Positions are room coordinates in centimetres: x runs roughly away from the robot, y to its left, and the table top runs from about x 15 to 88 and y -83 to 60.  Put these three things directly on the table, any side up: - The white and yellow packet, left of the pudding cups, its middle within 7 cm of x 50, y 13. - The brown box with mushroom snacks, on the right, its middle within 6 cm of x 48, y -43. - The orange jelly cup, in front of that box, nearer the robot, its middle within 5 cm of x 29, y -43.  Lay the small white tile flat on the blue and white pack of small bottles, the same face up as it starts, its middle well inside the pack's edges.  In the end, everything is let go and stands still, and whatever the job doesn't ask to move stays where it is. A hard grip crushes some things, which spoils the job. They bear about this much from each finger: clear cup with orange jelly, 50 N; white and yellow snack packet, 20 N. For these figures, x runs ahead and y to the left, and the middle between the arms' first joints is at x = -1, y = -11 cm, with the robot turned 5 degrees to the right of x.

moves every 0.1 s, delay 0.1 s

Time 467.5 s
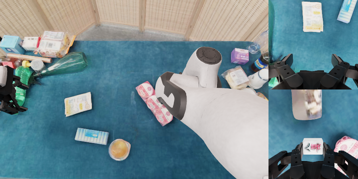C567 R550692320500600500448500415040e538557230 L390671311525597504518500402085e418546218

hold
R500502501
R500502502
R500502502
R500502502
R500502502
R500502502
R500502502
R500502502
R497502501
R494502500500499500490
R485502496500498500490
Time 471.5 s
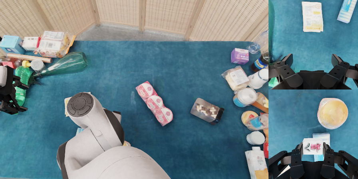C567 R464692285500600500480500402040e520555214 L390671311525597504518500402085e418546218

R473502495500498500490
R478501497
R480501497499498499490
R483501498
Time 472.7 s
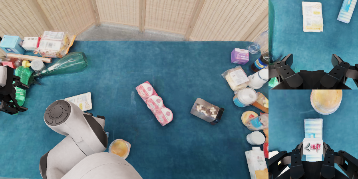C567 R451692281500600501485501401040e515557214 L390671311525597504518500402085e418546218

R493500501
R494500502
R495500502
R495500501
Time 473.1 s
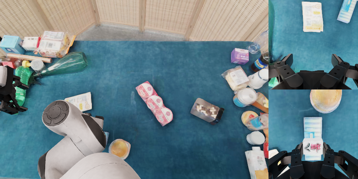C567 R450692280500600501485501401040e514557214 L390671311525597504518500402085e418546218

R496501501
R496501501
R497501501
hold
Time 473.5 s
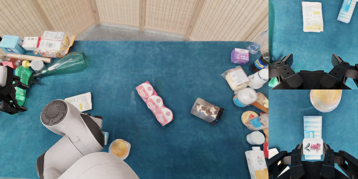C567 R449692280500600500485500401040e514558214 L390671311525597504518500402085e418546218

hold
hold
hold
hold
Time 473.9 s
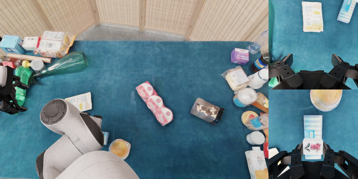C567 R449693281500600500485500401040e514558215 L390671311525597504518500402085e418546218

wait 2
R500502500
R500505500
R499511501
R498517502
R497515503
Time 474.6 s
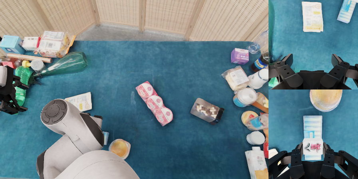C567 R449694280501600499485499401040e513558215 L390671311525597504518500402085e418546218

R496516504
R495516505
R494515505
R494513505502500503490
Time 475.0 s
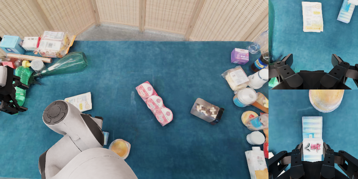C567 R449698280502600498485499401040e511560217 L390671311525597504518500402085e418546218

R494513505502500503490
R495512504502500503490
R495511504
R495509504
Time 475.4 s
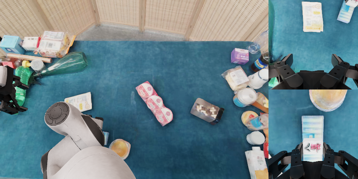C567 R449701281502600499485499401040e510562218 L390671311525597504518500402085e418546218

R495508504
R495506504
R495505504
R495504504501500503526
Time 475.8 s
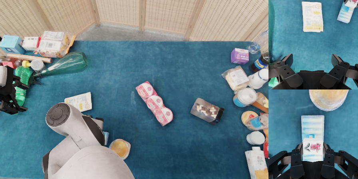C567 R449703281502600499485499401040e509563219 L390671311525597504518500402085e418546218

R496503504501500503526
R496503504501500503526
R496502503501500502518
R497503502501499502510
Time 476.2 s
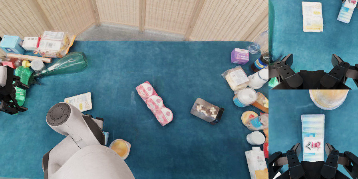C567 R449703281501600499484499401060e509563219 L390671311525597504518500402085e418546218

R498502501
R499502501
hold
hold
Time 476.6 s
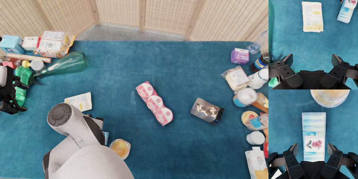C567 R448704282500600500485500401066e508563219 L390671311525597504518500402085e418546218

hold
hold
hold
hold
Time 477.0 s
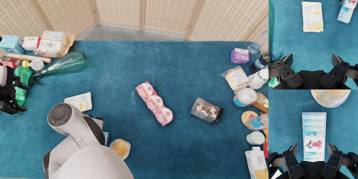C567 R448704282500600500485500401066e508563219 L390671311525597504518500402085e418546218

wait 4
R501496500
R501492500
R502484499
R504476498
R511471495500501499519
R520470490500501499519
R534476483499500498515
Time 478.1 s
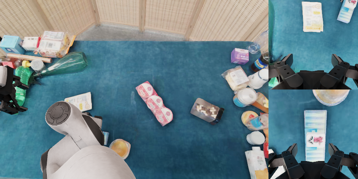C567 R447699283498600501485500401074e510562218 L390671311525597504518500402085e418546218

R544483477499500497507
R552490473499500497500
R555494472
R554496474
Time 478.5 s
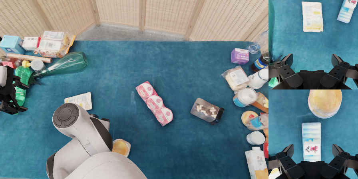C567 R456696278499600499484499401085e516557214 L390671311525597504518500402085e418546218

R550497476
R541496480
R535495482
R529495485
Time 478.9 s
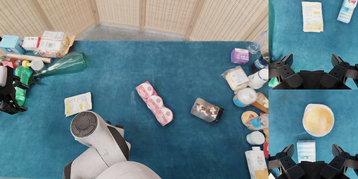C567 R468697272500600499483499401085e522553211 L390671311525597504518500402085e418546218

R526495487
R523495489
R520495492
R518495493
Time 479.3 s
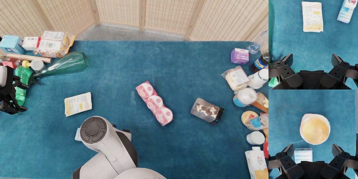C567 R473697269500600499484499401085e525551209 L390671311525597504518500402085e418546218

R516496494
R516496494
R516496494
R514496495
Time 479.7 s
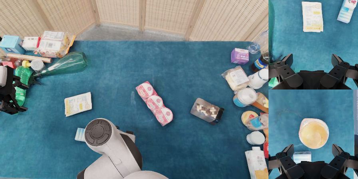C567 R476697268500600499484499401085e527550208 L390671311525597504518500402085e418546218

R512496496
R510496497
R509496497
R508496498
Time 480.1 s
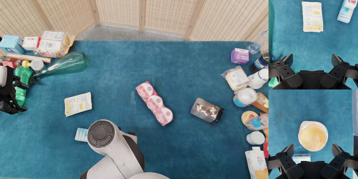C567 R478697267500600499484499401085e528550208 L390671311525597504518500402085e418546218

R508496498
R507496498
R507496498
R506496498
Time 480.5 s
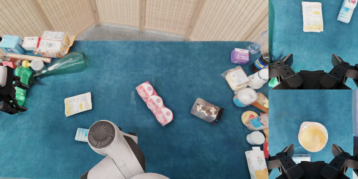C567 R478697267500600499484499401085e528549208 L390671311525597504518500402085e418546218

R504497498
R502498499
hold
hold
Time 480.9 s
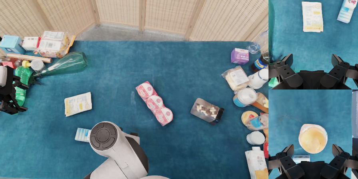C567 R480696266500600500486500401085e530549207 L390671311525597504518500402085e418546218

hold
hold
hold
hold
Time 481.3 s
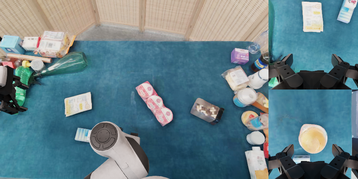C567 R480696266500600500485500401085e530549206 L390671311525597504518500402085e418546218

hold
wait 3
R498504500
R498508500
R498516500
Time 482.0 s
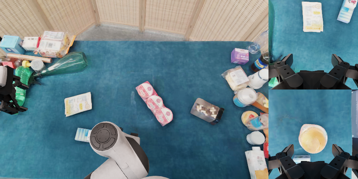C567 R480696266500600500485500401085e530549207 L390671311525597504518500402085e418546218

R498524500
R498529499
R497531498
R496526498
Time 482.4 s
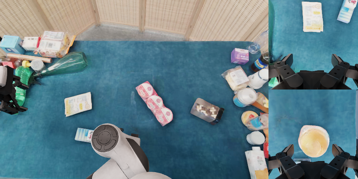C567 R480701267500600501485501401085e527550209 L390671311525597504518500402085e418546218

R496521499
R495513501
R495508503
R495505503
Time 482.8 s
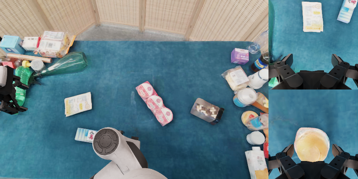C567 R481706265501600501484501401085e522553212 L390671311525597504518500402085e418546218

R495503503
R496503503
R496503502
R497501502499498501460
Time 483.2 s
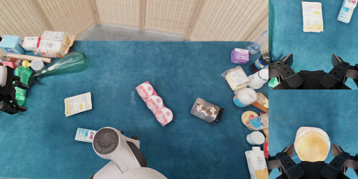C567 R480707266501600501484501401085e522553213 L390671311525597504518500402085e418546218

R498499502499498500460
R499495501499499500460
R500493500499499500460
R500489499499500500460
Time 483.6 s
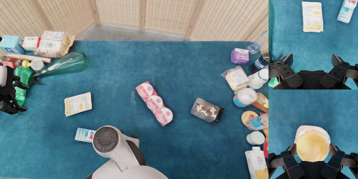C567 R479707267500600501485501401072e522553213 L390671311525597504518500402085e418546218

R500485499499500500460
R501476498
R501467497
R503465496
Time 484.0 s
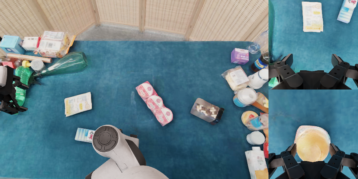C567 R479705267499600501485501401072e523553213 L390671311525597504518500402085e418546218

R504466496
R506474496
R508482496
R509488495
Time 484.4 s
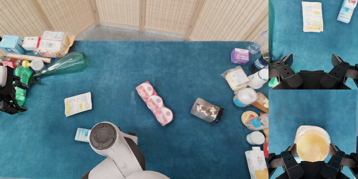C567 R477699268498600501485501401072e527550209 L390671311525597504518500402085e418546218

R509491495
R509491495
R509491495
R508491495
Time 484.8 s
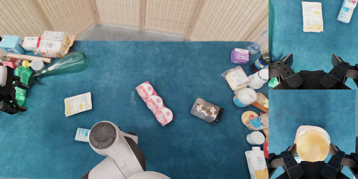C567 R478698268499600500486500401072e527550209 L390671311525597504518500402085e418546218

R505493495
R502495496
R500498497
R499500498
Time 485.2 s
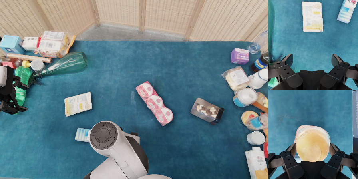C567 R480696267500600500485500401072e530549207 L390671311525597504518500402085e418546218

R499502500
R499502501
R499502502
R499502502
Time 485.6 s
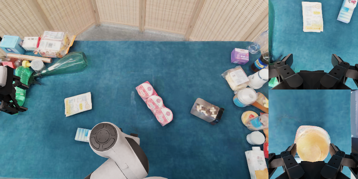C567 R480696266500600500485500401072e530548206 L390671311525597504518500402085e418546218

R499502502
R499502502
R499502502
R499502502
R499502502
R502502502
R506502502
R515501502
R524501502
R536500501
R544499500
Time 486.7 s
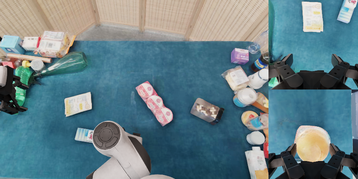C567 R483697266501600499483499401072e531548207 L390671311525597504518500402085e418546218

R550496499501497502490
R551494498502497502490
R551492497502497503490
R550492497502497503490
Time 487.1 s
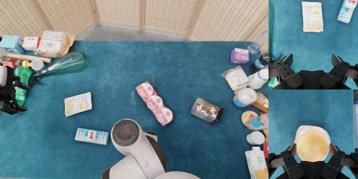C567 R497698267503600498483499402072e535547207 L390671311525597504518500402085e418546218

R550492497502497503490
R550492497502497503490
R550493497502497503490
R549493497503498504490
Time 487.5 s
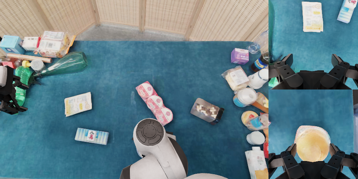C567 R512698267503600497483498401072e542546204 L390671311525597504518500402085e418546218

R548493497503498504490
R548494497503497503490
R548494497503497503490
R548494497503497503490
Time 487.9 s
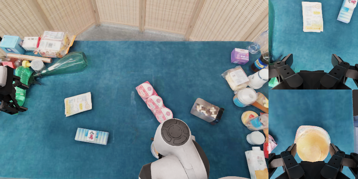C567 R527698267503600497483498402072e548545202 L390671311525597504518500402085e418546218

R547494498503498503490
R547494498503498503490
R546494498503497503490
R546495498503497503490
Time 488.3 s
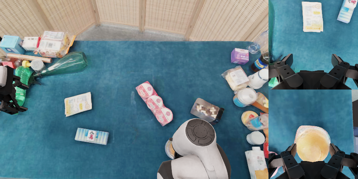C567 R542697266503600497483498402072e553544200 L390671311525597504518500402085e418546218

R546496498503497503490
R546497498503497503490
R544500499503497502490
R539503499503498502490
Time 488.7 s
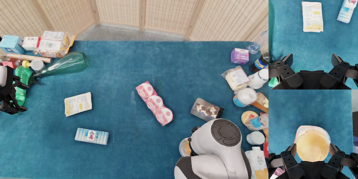C567 R557697266502600497483497402072e557544198 L390671311525597504518500402085e418546218

R528503500503498502490
R522508500503497501490
R517512501502498501490
R515514501502498501490
